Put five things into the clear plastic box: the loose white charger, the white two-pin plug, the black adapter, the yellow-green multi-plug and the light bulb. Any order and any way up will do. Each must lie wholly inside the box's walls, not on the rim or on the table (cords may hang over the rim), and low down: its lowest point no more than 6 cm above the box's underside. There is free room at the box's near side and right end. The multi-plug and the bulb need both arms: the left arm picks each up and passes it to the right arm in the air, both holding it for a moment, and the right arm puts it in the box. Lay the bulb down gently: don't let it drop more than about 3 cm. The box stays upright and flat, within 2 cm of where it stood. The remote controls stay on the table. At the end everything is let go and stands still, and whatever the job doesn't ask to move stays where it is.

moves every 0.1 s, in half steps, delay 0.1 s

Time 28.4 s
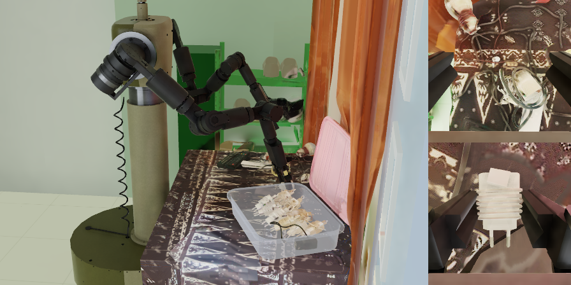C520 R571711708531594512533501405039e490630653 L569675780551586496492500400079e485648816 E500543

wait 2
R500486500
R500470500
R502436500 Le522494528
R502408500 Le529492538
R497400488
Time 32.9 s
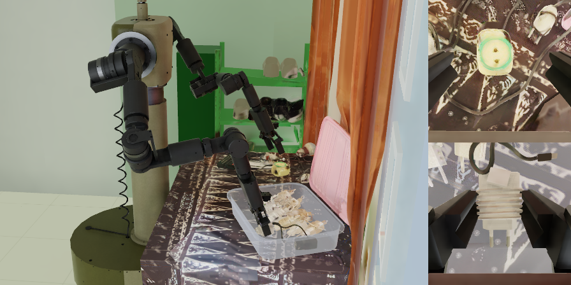C520 R542708616531595509525501403039e449633585 L565689740542591501536484408079e500627801 E500543

R500514500
hold
hold
hold
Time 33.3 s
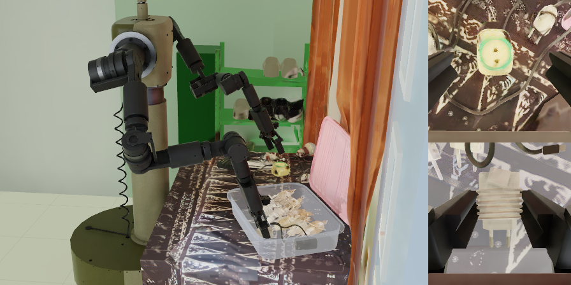C520 R541710616531595509525501403039e448634586 L565689740542591501536484408079e500627801 E500543

R500500500500500500515 L500502500500498500494
R500500500500500500515 L500502500500500500494
R500500500500500500513
hold
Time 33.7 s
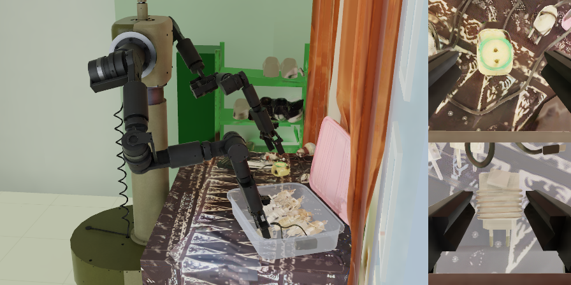C520 R541710616531595509525501403050e448634586 L565689740542591501536484408072e501627802 E500543

hold
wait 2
L500518500
L502536500
L504552500
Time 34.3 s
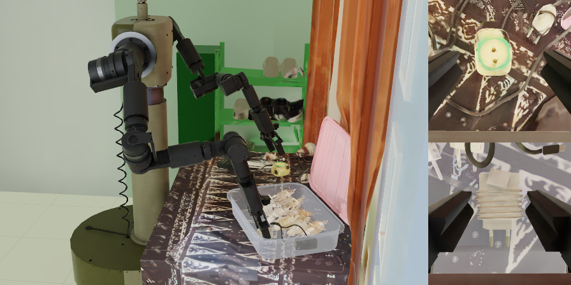C520 R541710616531595509525501403051e448634586 L566691739543590501535484408072e500628802 E500543

L504562498
R500488500 L502552500e482520497
R500474500 L502540500e486514497
R500440500 L502536498
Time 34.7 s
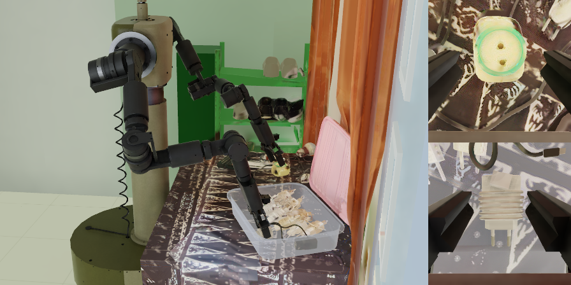C520 R542709616531595509526501403051e449633585 L567703740543590501536484408072e498631802 E500543

R500412500 L502530496
R502406498 L502516498
R500406498 L502504500
R500432498
